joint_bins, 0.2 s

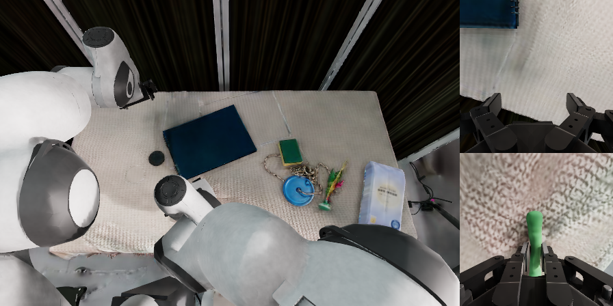R joints 48 23 3 -137 -3 160 61, 311 135 20, -1 0 -100, -81 -59 0, 16. L joints 6 32 2 -105 3 144 112, 671 348 109, 12 7 -99, -47 88 0, 85. Camera 195 5 869, 37 2 -93, 6 -100 0

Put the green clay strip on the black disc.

127 125 128 128 128 125 127 0 128 128 128 128 128 128 128 255
